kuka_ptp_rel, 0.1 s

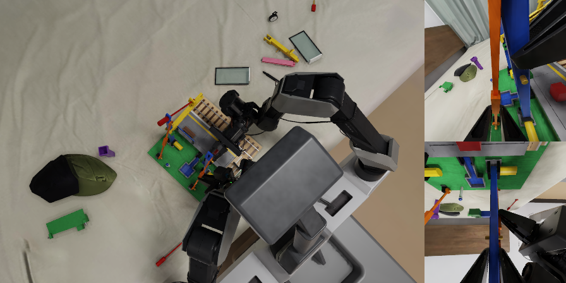R joints 31 123 -56 -40 55 137, 311 22 172, -9 96 -25, -100 -9 0, 12. L joints -62 129 -64 4 70 -46, 289 72 113, 73 34 -59, 8 -91 -41, 10. Camera 207 104 1060, 15 -14 -98, -67 -74 0

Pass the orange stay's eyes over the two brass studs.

R: PTP_REL {A1 0.13, A2 -0.14, A3 -0.25, A4 0.74, A5 -0.34, A6 -0.21}
R: GRIP(0.0)
L: GRIP(0.0)
